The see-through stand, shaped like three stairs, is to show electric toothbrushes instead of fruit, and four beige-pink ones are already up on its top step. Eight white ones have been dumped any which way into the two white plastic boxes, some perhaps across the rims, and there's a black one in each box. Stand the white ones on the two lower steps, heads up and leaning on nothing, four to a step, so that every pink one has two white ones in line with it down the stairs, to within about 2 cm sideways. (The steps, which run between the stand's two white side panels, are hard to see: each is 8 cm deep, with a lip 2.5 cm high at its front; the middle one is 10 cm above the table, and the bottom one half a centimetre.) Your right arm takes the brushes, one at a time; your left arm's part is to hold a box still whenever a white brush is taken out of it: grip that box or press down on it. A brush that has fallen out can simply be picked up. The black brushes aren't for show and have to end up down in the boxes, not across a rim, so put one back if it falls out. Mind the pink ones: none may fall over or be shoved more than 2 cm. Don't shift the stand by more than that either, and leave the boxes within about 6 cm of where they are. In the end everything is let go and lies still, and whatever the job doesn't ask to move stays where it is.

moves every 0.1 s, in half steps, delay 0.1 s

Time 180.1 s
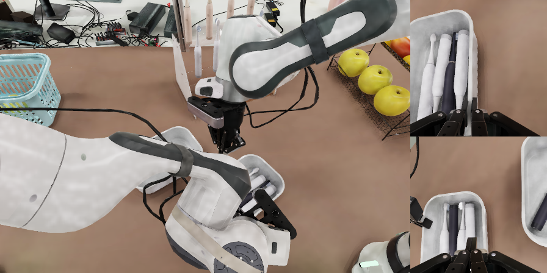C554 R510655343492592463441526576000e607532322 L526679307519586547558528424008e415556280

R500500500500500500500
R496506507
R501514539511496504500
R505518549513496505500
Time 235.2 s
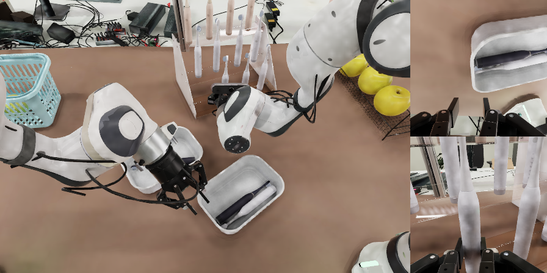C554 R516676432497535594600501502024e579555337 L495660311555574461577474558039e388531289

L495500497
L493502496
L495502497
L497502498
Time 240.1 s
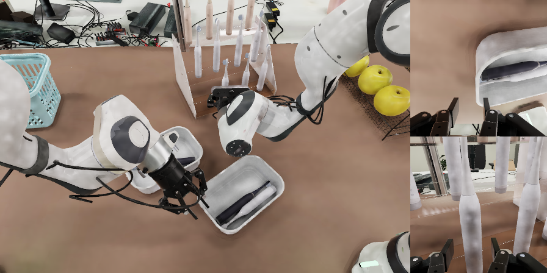C554 R516677431496533594600501504053e586559343 L496670311554575461577475559039e394536291

R499506502 L525550516
R497504501 L522538514
R496500503 L516524511
R496500503e510506508 L513514510
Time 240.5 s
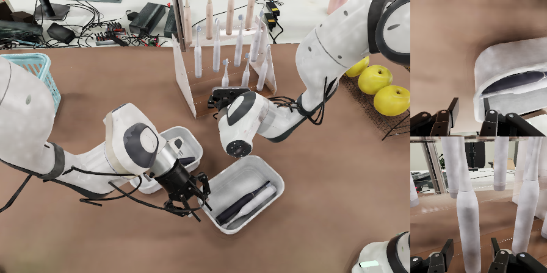C554 R516678431496534594600501504053e587560344 L497677312554575461577475559039e399540292

R498498503e510506508 L511510509499502497461
L510508508499502497461
L510508508499502497464
L510508508499502497475
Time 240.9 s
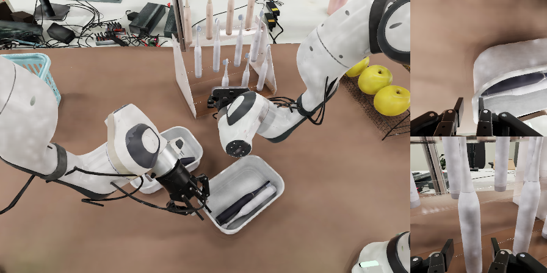C554 R516677431496534594600501504053e588560344 L498678312554575461577475559021e400541292

L508508507499502497484
L503508502498502499493
L503508499498502499493
L501508498498502499493
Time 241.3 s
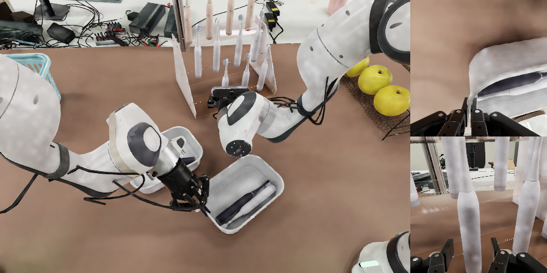C554 R516678431496534594600501504053e589560345 L499678313555574462577474559008e400541293

L499508497
L499508497
L499508497
L499508497
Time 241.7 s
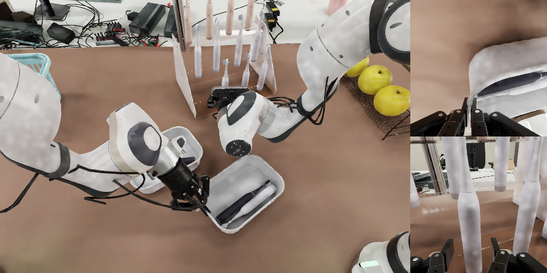C554 R516677432496534594600501504053e589560345 L499678313555574461577474558008e400542293

L499508497
L497508496
L497508496
L497508496
L497508496
L497508496
L497508496
L497508496
L497508496
L497508496
L497508496
L497508496
L497508496
L497508496
L497508496
L497508496
L497508496
L497508496
L497508496
L497508496
R499500493 L497508496
R501498487 L497508496
R501494469 L497508496
R502488451 L497508496
R510482425497502501500 L497508496
R519472405495504502500e512448470 L497508496
R524470420496506503500e516450472 L497508496
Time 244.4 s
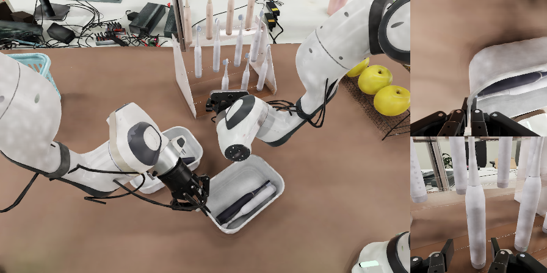C554 R514678426496535594600501504053e588560344 L499678313555574461577473558008e400542294

R535460417491510504500 L497508496
R543458414485514506500 L497508496
R544458417485514506500 L497508496
R543456410480516507494 L497508496
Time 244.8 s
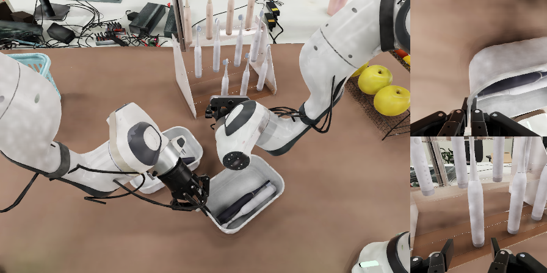C554 R515675415499540592600502501053e590555341 L499678313555574461577473558008e400542294

R543456403476520507494 L497508496
R540460403475520509495 L497508496
R535458400472522509486e527426439 L497508496
R534460398472522509486e526428437 L497508496
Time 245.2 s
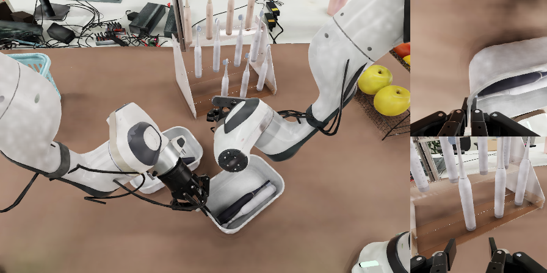C554 R518671403506550587599505490046e592547336 L499678313555574461577473558008e400542294

R531464398471522507488 L497508496
R529466399472522505489 L497508496
R527466398472522505491 L497508496
R524466399472522505493 L497508496
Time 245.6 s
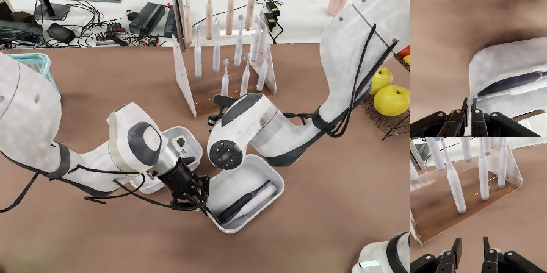C554 R519667388514562577597506477028e595541330 L499678313555574461577473558008e400542294

R522468400474524506500 L497508496
R522468400475524504500 L497508496
R520470403475524504500e502448423 L497508496
R518474402475524504500e499450424 L497508496
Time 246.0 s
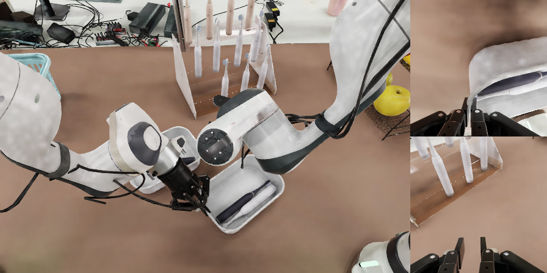C554 R520664373521573565593504465024e596535325 L499678313555574461577473558008e400542294

R515474403475526504500 L497508496
R514474409477526503500 L497508496
R511478410476528502500 L497508496
R511480410477530501500 L497508496
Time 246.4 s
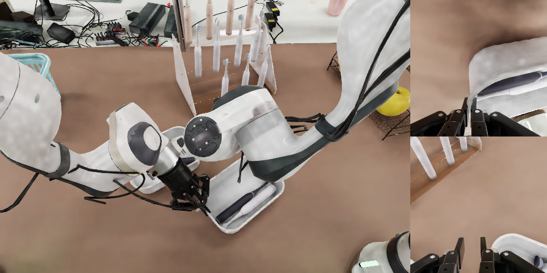C554 R520661358527582550588500453024e596532319 L499678313555574461577473558008e400542294

R512482422479528500500e496480461 L497508496
R507482422478530499500e493486471 L497508496
R505482421476534498500 L497508496
R504482436480528495500 L497508496
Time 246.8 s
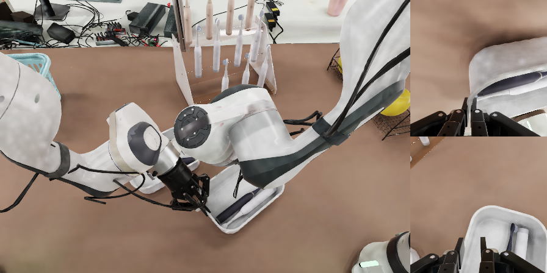C554 R520661344532588534581493441024e596530317 L499678313555574461577473558008e400542294

R501488441480528495500 L497508496
R498494442480528495500 L497508496
R498498442480528495500e486508508 L497508496
R495500451483524497500e488508509 L497508496
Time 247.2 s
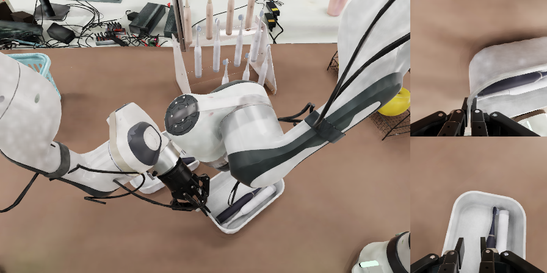C554 R521660336537591521573486433024e595531317 L499678313555574461577473558008e400542294

R497502460486524497500 L497508496
R498502467489524496500 L497508496
R499504469489522496500 L497508496
R497504473489522496500 L497508496
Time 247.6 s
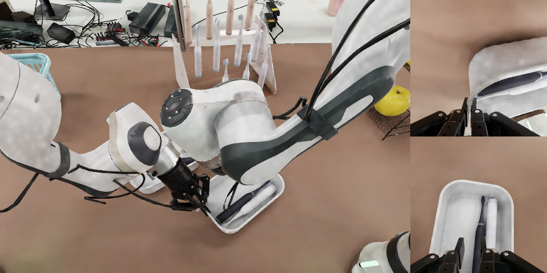C554 R520661330539591511568480429024e594532319 L499678313555574461577473558008e400542294

R497502473489520496500 L497508496
R496500479493518496500 L497508496
R496500479493518496500 L497508496
R497502477493518496500 L497508496
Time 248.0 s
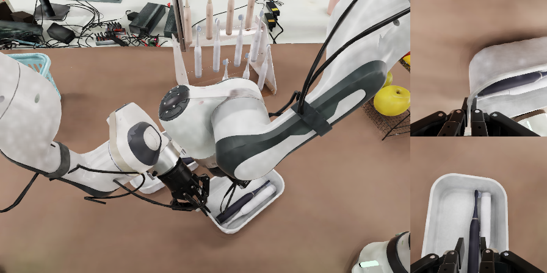C554 R520662328540591504564476427024e594534321 L499678313555574461577473558008e400542294

R499500481496516495500e484502496 L497508496
R498498487497514496500e486498492 L497508496
R498496492500512496500 L497508496
R498494495502510497500 L497508496
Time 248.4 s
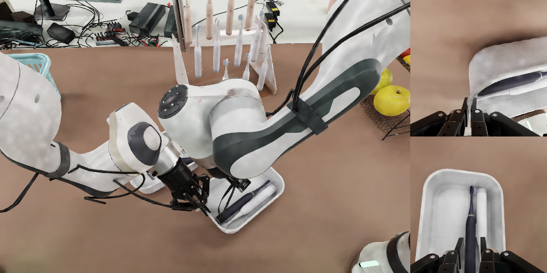C554 R520663326541591500561473426024e593535323 L499678313555574461577473558008e400542294

R498492495502510497500 L497508496
R500492496501510498500 L497508496
R498492499501506498500 L497508496
R501494503 L497508496
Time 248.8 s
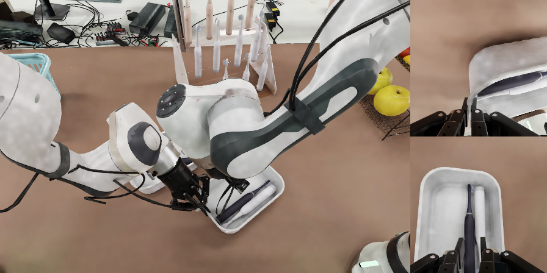C554 R520662325541591499559472424024e593535322 L499678313555574461577473558008e400542294

R503494504 L497508496
R503496502 L497508496
R503496502 L497508496
R503498502 L497508496
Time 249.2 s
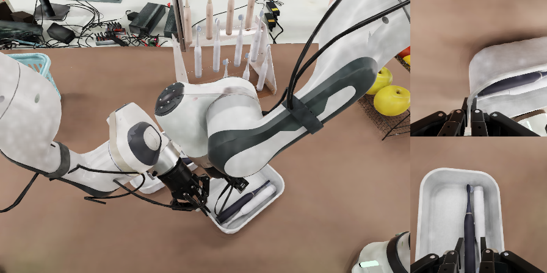C554 R520662325542591498558472423024e592534322 L499678313555574461577473558008e400542294

L497508496
R503502499 L497508496
R503504499 L497508496
R504504497 L497508496
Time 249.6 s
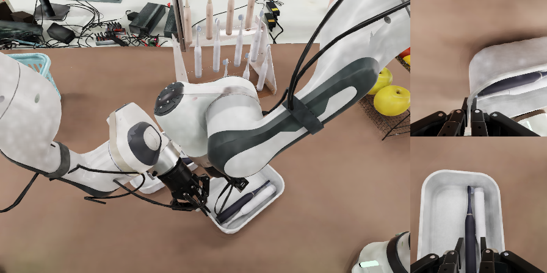C554 R520661325542591499558473423024e592534321 L499678313555574461577473558008e400542294

R504504497 L497508496
R504504497 L497508496
R501504498 L497508496
L497508496
L497508496
L497508496
R505506503 L497508496
R513510505 L497508496
R531522510 L497508496
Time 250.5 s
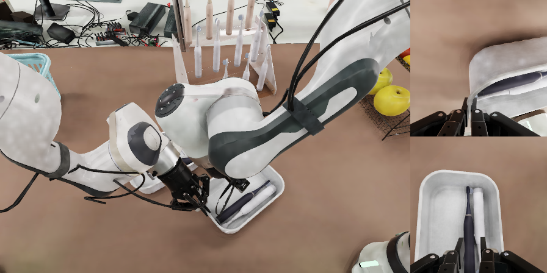C554 R521662325543590499557472423024e592534321 L499678313555574461577473558008e400542294

R546530516 L497508496
R559540521 L497508496
R565544527503498504500e524482481 L497508496
R569546529503496502500e522480478 L497508496
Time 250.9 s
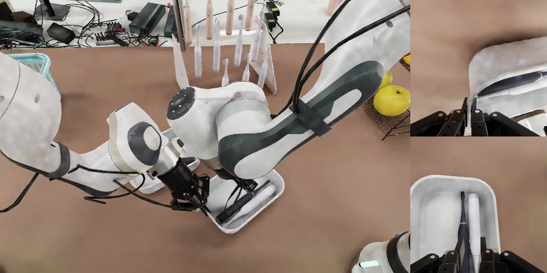C554 R527666326544590497556470423024e594533321 L499678313555574461577473558008e400542294

R569544529505496503500 L497508496
R561544527507494504500 L497508496
R554544523507494504500 L497508496
R540546518504494505500 L497508496
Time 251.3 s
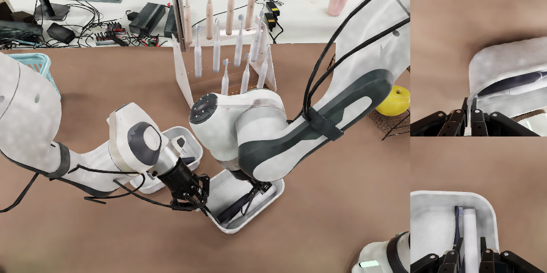C554 R538673329545589497555470422024e597532320 L499678313555574461577473558008e400542294

R528548511503494504500 L497508496
R516546509502496505500 L497508496
R505546503502496505500 L497508496
R493544496502498505500 L497508496
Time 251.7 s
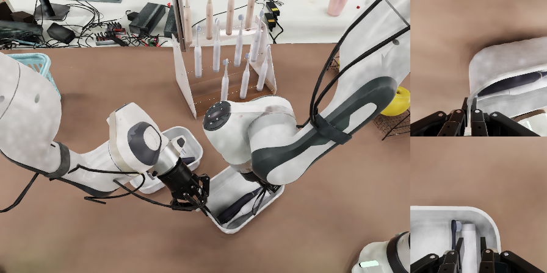C554 R544678331545589499557471423024e597532321 L499678313555574461577473558008e400542294

R487542490502498505500e485520523 L497508496
R484536489501500507500e486518522 L497508496
R483530490 L497508496
R482524495 L497508496
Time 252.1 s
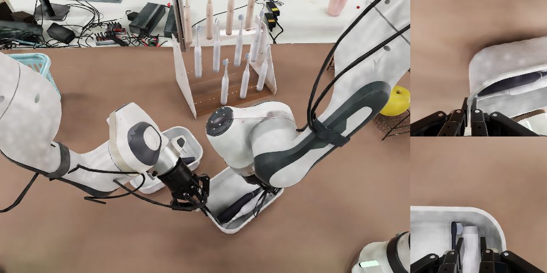C554 R545682332545589500557471423024e596534322 L499678313555574461577473558008e400542294

R482520495 L497508496
R479520497 L497508496
R475520500 L497508496
R469522501 L497508496
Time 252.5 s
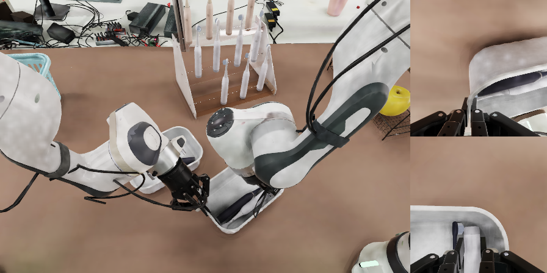C554 R545684332545589500557471423024e595534323 L499678313555574461577473558008e400542294

R465522501 L497508496
R460522498e479524525 L497508496
R460522494e477524521 L497508496
R464520491 L497508496
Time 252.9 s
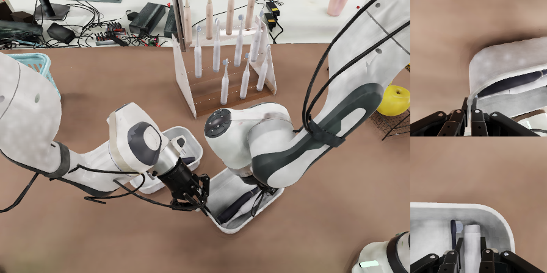C554 R543685333544590500558472423024e594535324 L499678313555574461577473558008e400542294

R464518487 L497508496
R465516485 L497508496
R466516483 L497508496
R466516483 L497508496
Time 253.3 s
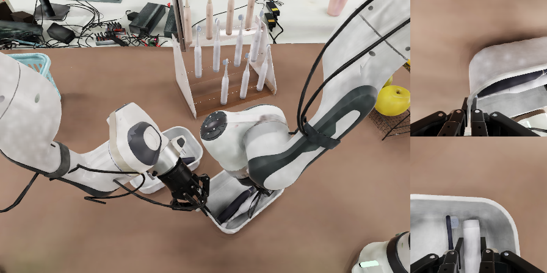C554 R541685332544590501558472424024e592536324 L499678313555574461577473558008e400542294

R466516483 L497508496
R469516485 L497508496
R473516487e485516515 L497508496
R473516487e485516515 L497508496
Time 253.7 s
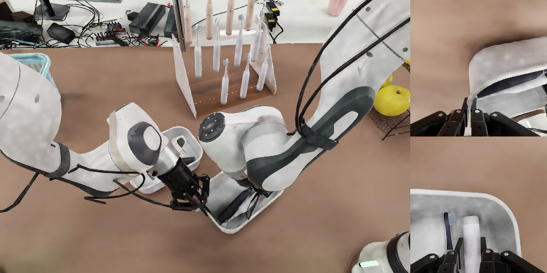C554 R540685332544590501558472424025e591536324 L499678313555574461577473558008e400542294

R474514485 L497508496
R474514485 L497508496
R474514485 L497508496
R474514485498504503500 L497508496
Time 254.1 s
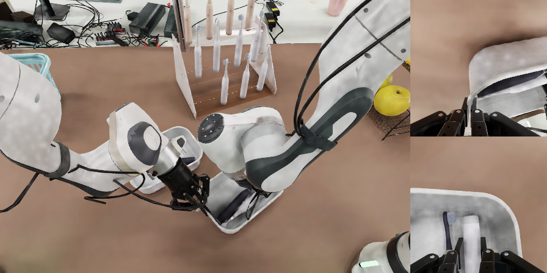C554 R540686332545590502559472424025e591536324 L499678313555574461577473558008e400542294

R476512486497504505500 L497508496
R476512486497504505475 L497508496
R476512486497504505475 L497508496
R476512486497504505476 L497508496
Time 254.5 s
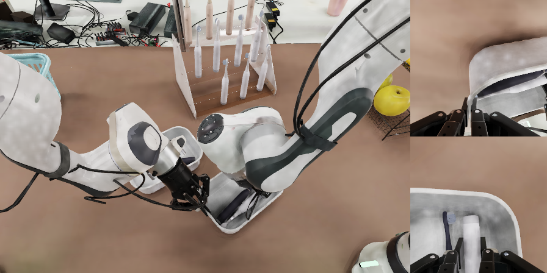C554 R540686332545589502559472424024e591536324 L499678313555574461577473558008e400542294

R476512486497504505490 L497508496
R476512486497504505490 L497508496
R476512486497504505490 L497508496
R476512486497504505490 L497508496
R476512486497504505490 L497508496
R476512486497504505490 L497508496
R476508486497504505490 L497508496
R476506486497504505490 L497508496
R476492486497504505490 L497508496
R476478486497504505490 L497508496
R476452486497504505490 L497508496
R475428488 L499508497
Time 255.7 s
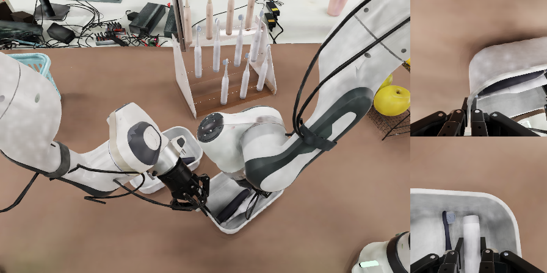C554 R540685331545589501557472423024e591535323 L499678313555574461577473558008e400542294

R476410489 L499508497
R483404490e515440399 L499508497
R485420489e508448404 L498508499
R491436491 L498508499
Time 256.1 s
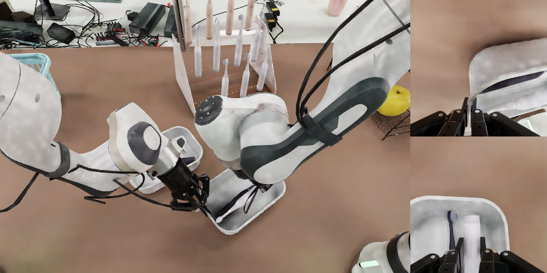C554 R538674331543590498556471422023e594530315 L499678313555574460577473558008e400542294

R498460492 L498508499
R502480492 L498508499
R507492495 L498508499
R509498496 L498508499
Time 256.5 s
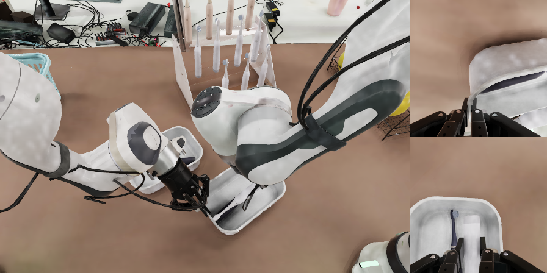C554 R536668331542591500557474422023e594526306 L499678313555574460577473558008e400542294

R507500495 L498508499
R505498496 L498508499
R503498495 L498508499
R500498496 L498508499
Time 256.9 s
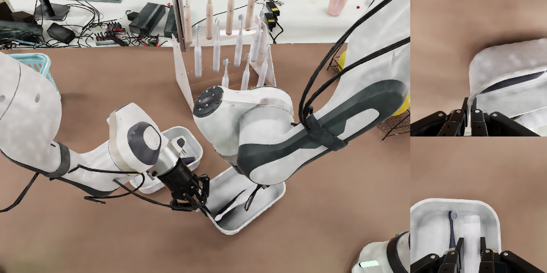C554 R537668330543590500557473423023e594525306 L499678313555574460577473558008e400542294

L498508499
L498508499
L498508499
L498508499
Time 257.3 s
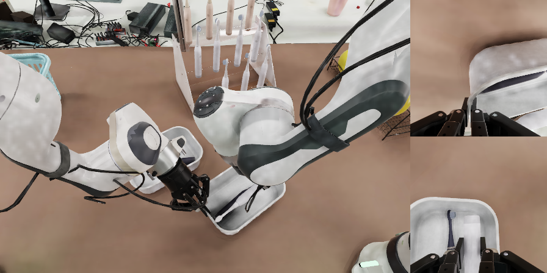C554 R537667330543590500558472423023e594525305 L499678313555574460577473558008e400542294

L498508499
L498508499
L498508499
R498492503 L498508499
R499482506502502501490 L498508499
R500464532505510503490 L498508499
R501448556510518506490 L498508499
R503450582514522508490 L498508499
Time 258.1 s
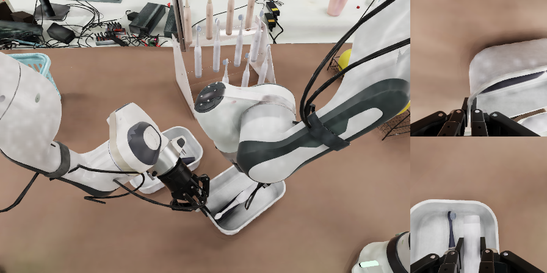C554 R537665331542591498555473421023e595524303 L499678313555574460577473558008e400542294

R500456598516524509490 L498508499
R497466604516524509490 L498508499
R492480576511518509490 L498508499
R491492577509518509490 L498508499
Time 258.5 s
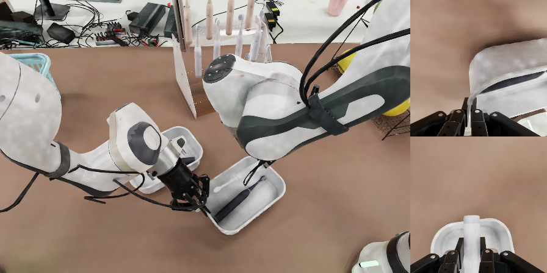C554 R539659344539592501547481414023e596522297 L499678313555574460577473558008e400542294

R492500585509520509490 L498508499
R491504598511522509490 L498508499
R488508583507520508490 L498508499
R486520582506520510490 L498508499
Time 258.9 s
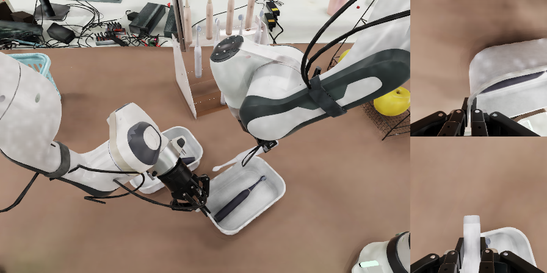C554 R541657355536593503540487410023e597523300 L499678313555574460577473558008e400542294

R485530585506522510490e513532587 L498508499
R486536595508524511490 L498508499
R484536578505520507490 L498508499
R483546575505520507490 L498508499
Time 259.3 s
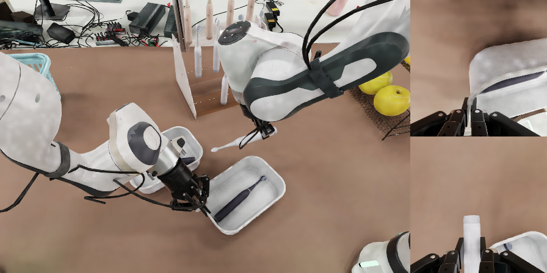C554 R541658368533594503533492406023e599525307 L499678313555574460577473558008e400542294

R482556577505522507490 L498508499
R483564584507524508490 L498508499
R484560569503520506490 L498508499
R485572565503520506490 L498508499
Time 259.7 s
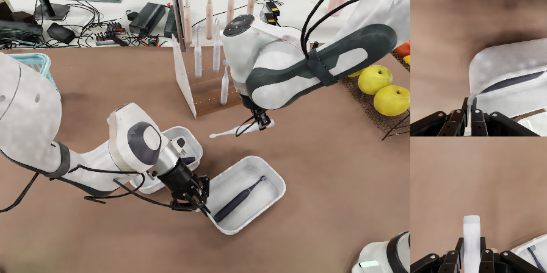C554 R542661378529596503525496403023e600529315 L499678313555574460577473558008e400542294

R485582565503520506490 L498508499
R486588563506520506490e481560579 L498508499
R487600557504518505490e475564578 L498508499
R488608550503516502490 L498508499
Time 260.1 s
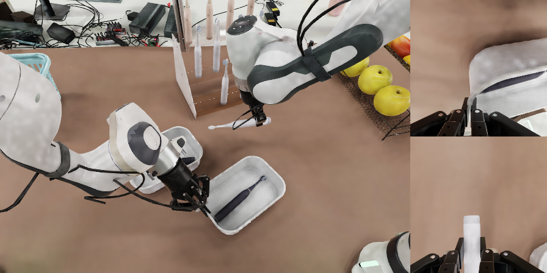C554 R541668387526597503517499401023e601534324 L499678313555574460577473558008e400542294

R488604537503512499490 L498508499
R489600528501508498490 L498508499
R489590519501506498490 L498508499
R492580514e466548541 L498508499
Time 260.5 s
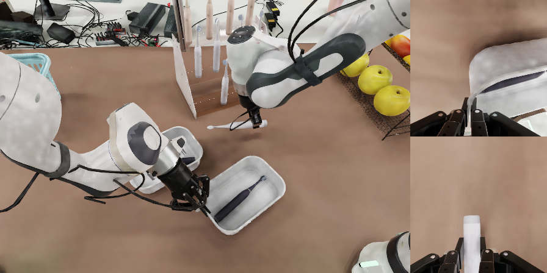C554 R541678392524597503513500401023e599540331 L499678313555574460577473558008e400542294

R494566510e466538529 L498508499
R496556507502504497490 L498508499
R495546502 L498508499
R496540500500504496490 L498508499
